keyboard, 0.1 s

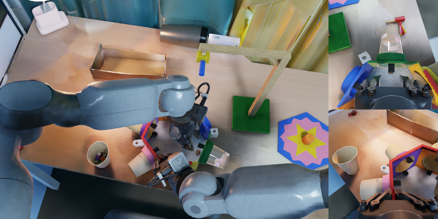R -24 986 283, -36 79 50, 81 0 58, 8. L 98 1009 334, 28 95 -12, -41 0 -91, 45. Camera 1089, 0 91 41, 100 0 0

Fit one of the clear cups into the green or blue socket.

R> x8 L> a8 r9 w1 x1
